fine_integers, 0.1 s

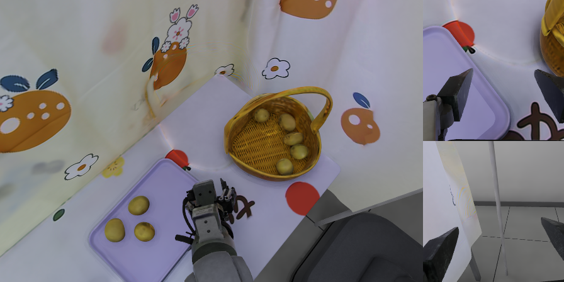R 424 -335 203, 93 26 -28, 26 -96 -1, 88. L 580 267 91, 56 -47 -69, -56 -82 11, 66. Camera 449 386 753, 28 -29 -91, -72 -69 -1
42405,-33477,20255,-23655,-3058,-17729,8820,58031,26734,9115,25248,-7099,10280,6550

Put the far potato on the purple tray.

42405,-33477,20254,-23655,-3058,-17729,8820,57557,24052,9675,25472,-6159,10374,6646
